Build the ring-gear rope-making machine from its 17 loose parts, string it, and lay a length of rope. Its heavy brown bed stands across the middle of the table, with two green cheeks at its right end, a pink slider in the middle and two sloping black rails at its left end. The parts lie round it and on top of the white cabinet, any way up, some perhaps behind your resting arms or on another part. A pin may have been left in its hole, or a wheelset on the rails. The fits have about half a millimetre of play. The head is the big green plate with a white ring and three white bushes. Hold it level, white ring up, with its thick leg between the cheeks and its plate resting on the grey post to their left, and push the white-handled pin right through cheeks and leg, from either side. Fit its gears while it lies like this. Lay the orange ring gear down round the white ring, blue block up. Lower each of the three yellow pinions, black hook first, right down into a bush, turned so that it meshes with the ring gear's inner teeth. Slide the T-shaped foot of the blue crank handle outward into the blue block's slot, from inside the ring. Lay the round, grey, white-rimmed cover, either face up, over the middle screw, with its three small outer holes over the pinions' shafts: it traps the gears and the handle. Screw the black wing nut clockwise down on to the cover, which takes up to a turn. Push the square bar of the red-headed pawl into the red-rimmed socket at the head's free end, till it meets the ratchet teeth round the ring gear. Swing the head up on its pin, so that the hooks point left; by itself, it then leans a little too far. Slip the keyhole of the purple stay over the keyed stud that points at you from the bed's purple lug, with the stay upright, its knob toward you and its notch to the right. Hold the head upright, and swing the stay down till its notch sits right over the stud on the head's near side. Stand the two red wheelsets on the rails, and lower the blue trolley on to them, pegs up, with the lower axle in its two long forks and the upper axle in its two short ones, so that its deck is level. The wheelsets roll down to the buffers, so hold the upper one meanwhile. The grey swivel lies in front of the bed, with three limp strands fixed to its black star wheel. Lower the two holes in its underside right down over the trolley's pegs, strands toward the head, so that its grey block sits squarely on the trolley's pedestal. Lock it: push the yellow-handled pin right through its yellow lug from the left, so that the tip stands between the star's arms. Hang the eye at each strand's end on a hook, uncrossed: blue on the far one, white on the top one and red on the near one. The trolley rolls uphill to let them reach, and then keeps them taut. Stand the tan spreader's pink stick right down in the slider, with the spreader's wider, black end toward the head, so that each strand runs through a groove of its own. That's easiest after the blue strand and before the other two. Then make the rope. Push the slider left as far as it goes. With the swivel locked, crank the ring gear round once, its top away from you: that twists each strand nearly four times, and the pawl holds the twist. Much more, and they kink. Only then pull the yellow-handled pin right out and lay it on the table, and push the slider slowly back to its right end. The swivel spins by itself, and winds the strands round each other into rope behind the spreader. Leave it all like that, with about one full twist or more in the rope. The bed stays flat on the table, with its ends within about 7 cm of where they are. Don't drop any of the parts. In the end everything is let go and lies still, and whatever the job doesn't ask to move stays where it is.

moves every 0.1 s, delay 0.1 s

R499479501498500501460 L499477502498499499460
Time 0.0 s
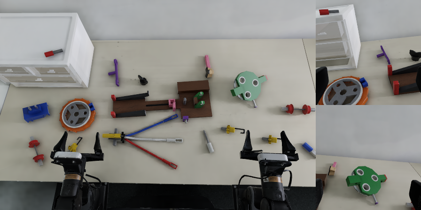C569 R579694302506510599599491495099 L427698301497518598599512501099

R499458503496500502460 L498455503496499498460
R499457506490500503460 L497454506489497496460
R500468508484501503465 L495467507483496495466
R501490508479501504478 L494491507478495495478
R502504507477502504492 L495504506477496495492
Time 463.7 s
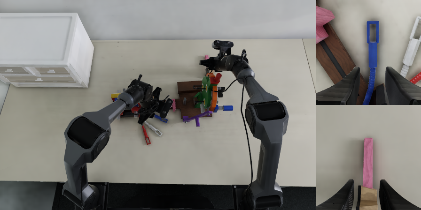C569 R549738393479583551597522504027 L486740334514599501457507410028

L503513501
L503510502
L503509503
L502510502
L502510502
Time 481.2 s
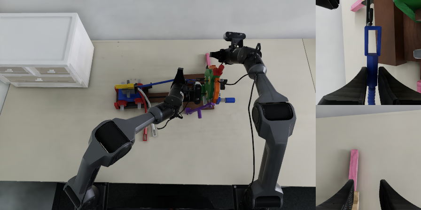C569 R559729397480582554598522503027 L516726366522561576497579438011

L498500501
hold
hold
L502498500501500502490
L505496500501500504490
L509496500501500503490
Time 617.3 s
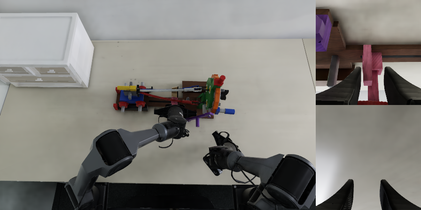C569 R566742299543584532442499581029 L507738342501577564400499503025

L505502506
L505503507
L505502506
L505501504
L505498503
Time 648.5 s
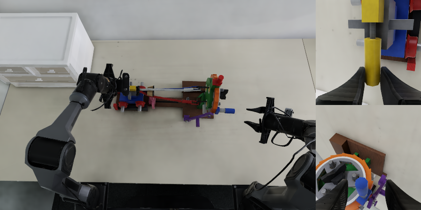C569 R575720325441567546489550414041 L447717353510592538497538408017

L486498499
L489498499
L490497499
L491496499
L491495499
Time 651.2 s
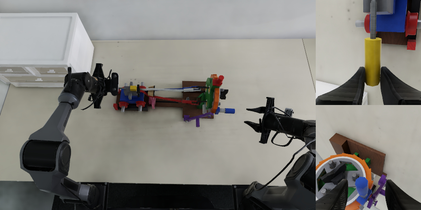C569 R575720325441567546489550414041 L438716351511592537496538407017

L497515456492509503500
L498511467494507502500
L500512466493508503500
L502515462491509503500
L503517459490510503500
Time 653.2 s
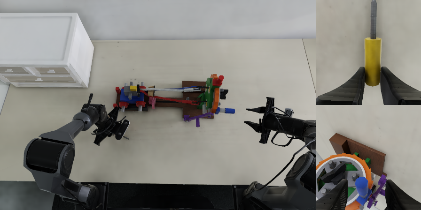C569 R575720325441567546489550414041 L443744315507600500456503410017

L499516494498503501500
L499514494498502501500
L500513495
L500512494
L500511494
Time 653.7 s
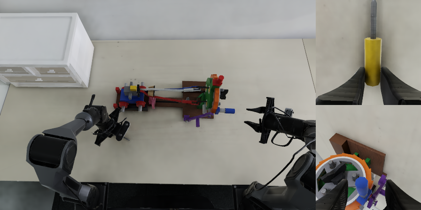C569 R575720325441567546489550414041 L443748315506600500455503411017

L500509493
L500507493
L500506493
L500506494
L500506494
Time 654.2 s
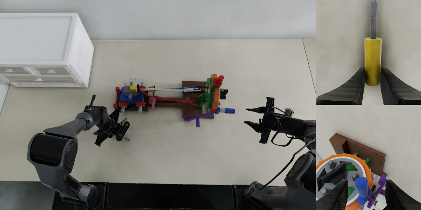C569 R575720325441567546489550414041 L443749315506600500455503411017

L500505495
L501503496
L501502498
L500502497
L500502497
L500502497
L500502497
L500502497
L500502497
L500502497
L500502497
L500502497
L500502497499501500514
L500502497499501501511
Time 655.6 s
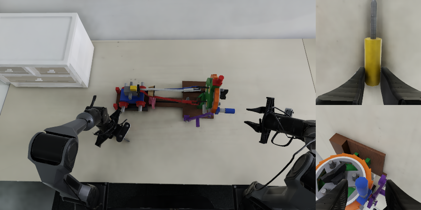C569 R575720325441567546489550414041 L443750314506600499454502411019

L500500499500500500506
L500497503
L499497504
L499497504
L499497504
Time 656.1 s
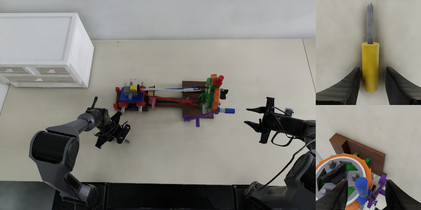C569 R575720325441567546489550414041 L443751312505600497453500411028

L500497504
L500497503
L500498503
L500499502
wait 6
L499486500
L498472500
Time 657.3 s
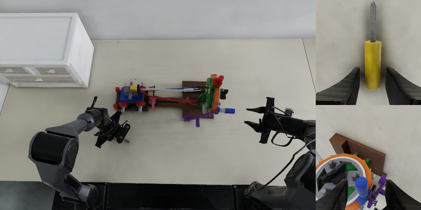C569 R575720325441567546489550414041 L443750313506600499454502411028

L504466501501504502500
L510469500502509504500
L518478501505514506500
L524486503508517507500
L526491504509518508500
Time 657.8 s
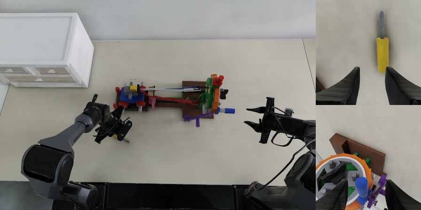C569 R575720325441567546489550414041 L447738316504600505446506416028

L527492507510519508500
L528491509511519508500
L529491511512520507500
L529491511513520507500
L529491512513519507500
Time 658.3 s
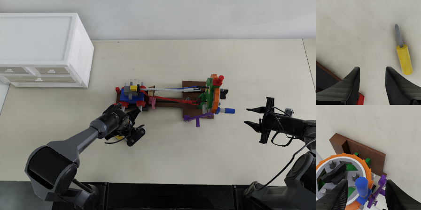C569 R575720325441567546489550414041 L459735318496598518425509435028

L528492513512519507500
L528493514512519508500
L526494515512520508500
L525494515512520508500
L524494517511520508500
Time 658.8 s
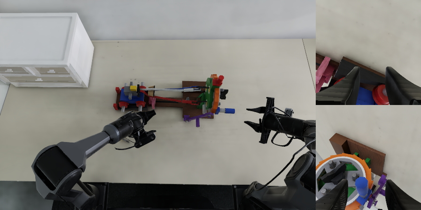C569 R575720325441567546489550414041 L470731323495593536409511459028

L524495518511520508500
L523495519512520508500
L522495520512520508500
L521496520511519507500
L519497519510518507500
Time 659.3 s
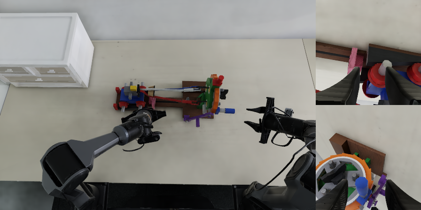C569 R575720325441567546489550414041 L478728331497586551401506485028

L516499515508515506500
L511503512505511504500
L508507509503507503500
L506509508502504502500
L504509508501503502500
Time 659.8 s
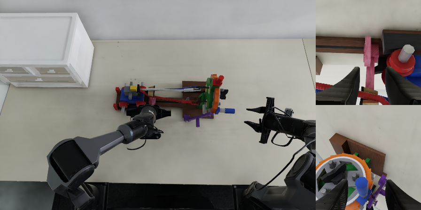C569 R575720325441567546489550414041 L483728336501582558400501500028

L503509508
L503508507501502501500
L502508507
L502506505
L501504503
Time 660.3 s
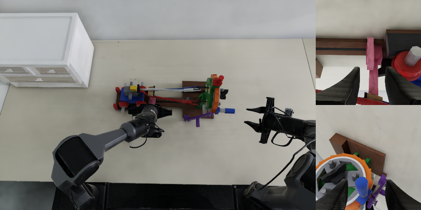C569 R575720325441567546489550414041 L484731338502581558400501502028

L501503502
L501503501
L501503501
L501503501
L501502501
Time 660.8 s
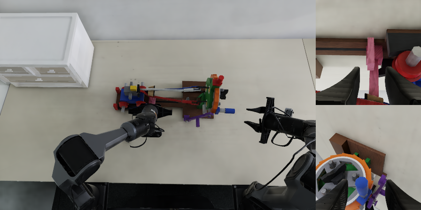C569 R575720325441567546489550414041 L484731339502581559400501502028

hold
hold
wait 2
L500507505500501500494
L501512510501501500494
L501513510501501500495
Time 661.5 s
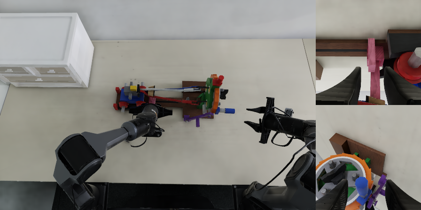C569 R575720325441567546489550414041 L484733340502581559400500504024

L500512510
L500510508
L500509508
L500507507
L500505505
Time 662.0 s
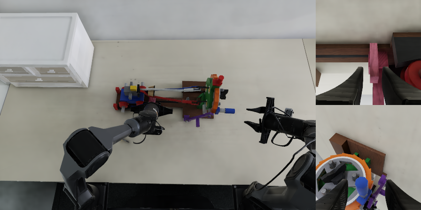C569 R575720325441567546489550414041 L485738343503581559400500505020

L500505504
L500506505
L499506506
L499504504
L499502502
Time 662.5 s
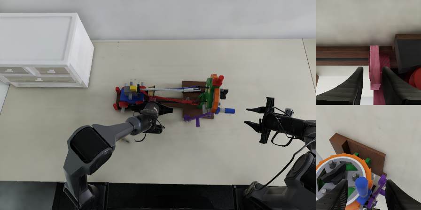C569 R575720325441567546489550414041 L485740345503581559400500505020

hold
hold
L499499500500499500495
L499499500500500500495
L499500500500500500494
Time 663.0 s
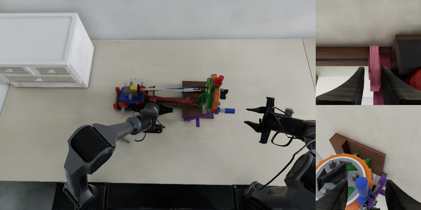C569 R575720325441567546490550414041 L485740345503580559400500505017

L499500500500500500494
L500500500500500500495
L501500499500500500495
L500500499500500500495
L500500500500500500495
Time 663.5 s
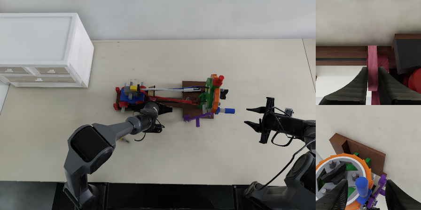C569 R575720325441567546490550414041 L484740346503580559400500505010

L500500500500500500495
L500500500500500500507
hold
hold
hold
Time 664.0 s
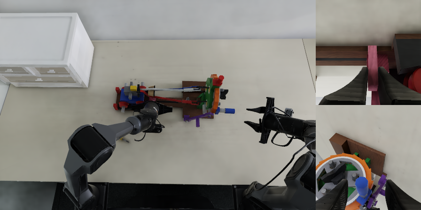C569 R575720325441567546490550414041 L484740346503580559400500505010

L502500500
L504500500
L505500500
L507499500
L509500500
L510500500
L510499500
L510499500
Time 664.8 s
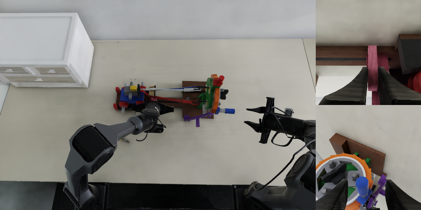C569 R575720325441567546490550414041 L486740346502580559400500504010

L510499500
L510500500
L510499500
L510499500
L510500500
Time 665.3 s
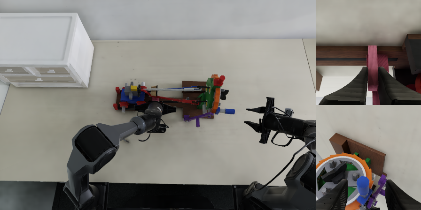C569 R575720325441567546490550414041 L488740346502580559400500504010

L510500499
L510499500
L510499500
L511499500
L511500500
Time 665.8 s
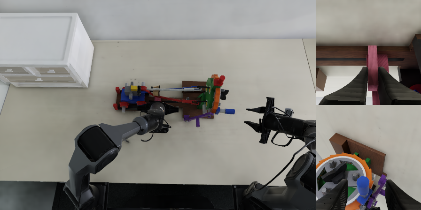C569 R575720325441567546490550414041 L491740346502580559400500504010

L510499500
L510499500
L510500500
L510499500
L510499500
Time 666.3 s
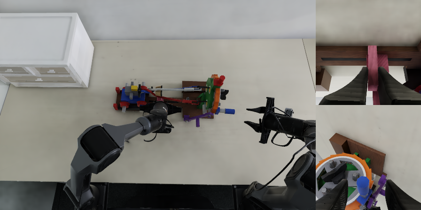C569 R575720325441567546490550414041 L493740345502580559400500504010

L509500500
L509499500
L510499500
L510499500
L510500499
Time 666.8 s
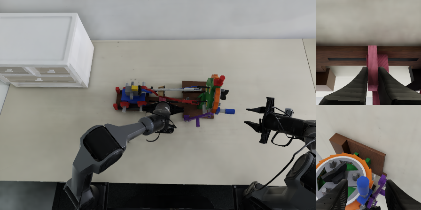C569 R575720325441567546490550414041 L496740345502580559400500504010

L510499500
L510499500
L509500500
L509499500
L509499500
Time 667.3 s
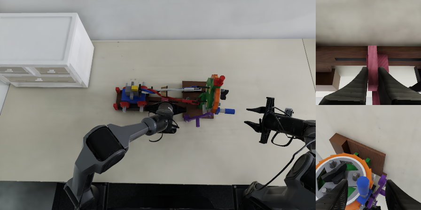C569 R575720325441567546490550414041 L498740345502580559400500504010

L510499500
L509500500
L509499500
L509499500
L510500499
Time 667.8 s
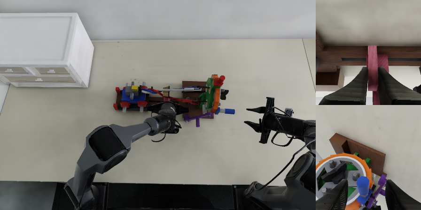C569 R575720325441567546490550414041 L501740345502580559400500504010

L510500500
L509500500
L509499500
L509500500
L509499500
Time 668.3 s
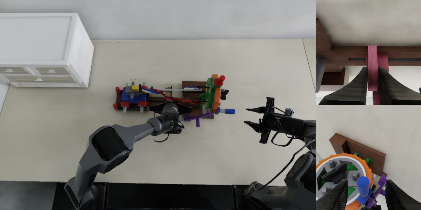C569 R575720325441567546490550414041 L503740345502580559400500504010

L509499500
L509499499
L509500499
L509500500
L509499500
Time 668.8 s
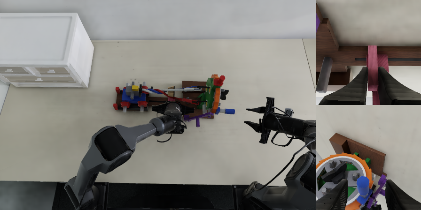C569 R575720325441567546490550414041 L506740345502580559400500504010

L509499499
L509499500
L509500500
L509500500
L507500500
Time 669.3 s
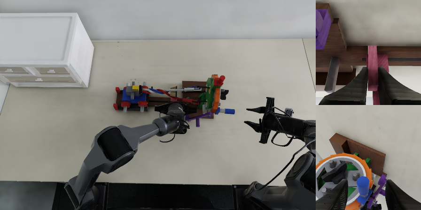C569 R575720325441567546490550414041 L508740345502580559400500504010

L505499500
L503500500
L503500500
L503500500
L503500500
L502500500
L502500500
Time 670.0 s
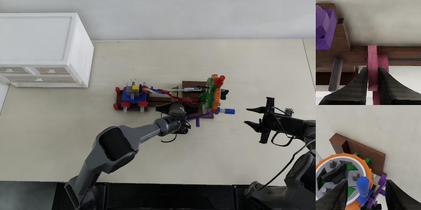C569 R575720325441567546490550414041 L509740345502580559400500503010

L502500500
hold
hold
hold
hold
L501500500500500500514
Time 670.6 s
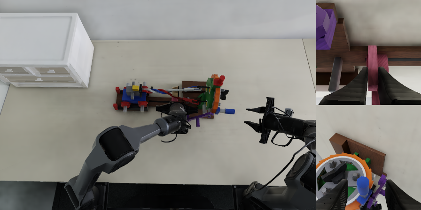C569 R575720325441567546490550414041 L509740345502581559400500503010

L501500500500500500511
L500500499500500499505
L498500498
L498500498
L497500499
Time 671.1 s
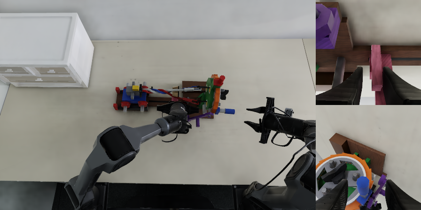C569 R575720325441567546490550414041 L510740345503580559400500504021

L497499499
L498498500
L499498500
L500498501
hold
